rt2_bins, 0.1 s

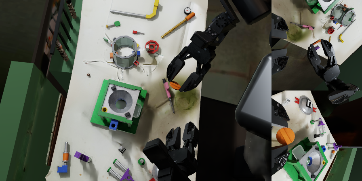R 249 -136 179, 37 71 -60, 86 -51 -8, 40. L 203 21 244, 1 -80 -60, -69 -44 58, 23. Camera 304 198 1105, 8 -29 -96, -97 -26 0

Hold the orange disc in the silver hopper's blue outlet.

0 129 132 132 132 126 129 170 129 124 129 127 132 132 191
